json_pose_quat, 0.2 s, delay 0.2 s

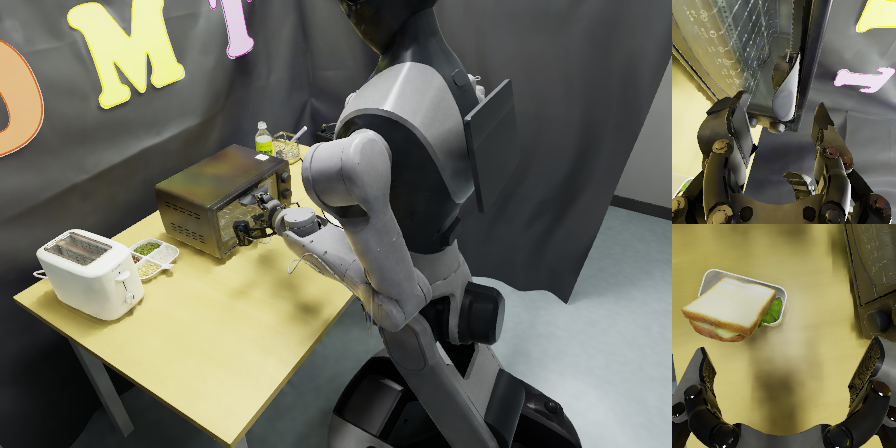R 330 -198 188, 14 69 -71, 99 -17 4, 121. L 421 18 177, 91 -36 -20, 21 0 98, 50. Camera -331 814 872, 43 -69 -58, -85 -52 0
{"right": {"position": [0.330, -0.198, 0.188], "rotation": [0.235, -0.701, -0.601, -0.303], "gripper": 0.121}, "left": {"position": [0.421, 0.018, 0.177], "rotation": [0.539, 0.622, 0.460, 0.333], "gripper": 0.050}}

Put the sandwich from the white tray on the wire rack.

{"right": {"position": [0.283, -0.180, 0.167], "rotation": [0.192, -0.702, -0.623, -0.286]}}
